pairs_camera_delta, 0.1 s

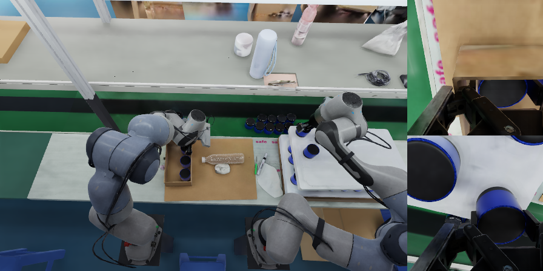R 507 -32 1126, -7 28 96, -96 24 -14, 60. L -97 70 1282, -21 46 86, 2 88 -47, 64. Camera 1218, 1 -47 -88

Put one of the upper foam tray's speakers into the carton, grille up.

R: position x=+1 y=+1 z=+0 rotation rx=-0.1 ry=+0.0 rz=-0.2 grip=-40 | L: position x=+0 y=+0 z=+0 rotation rx=-0.1 ry=-0.1 rz=-0.3 grip=+10
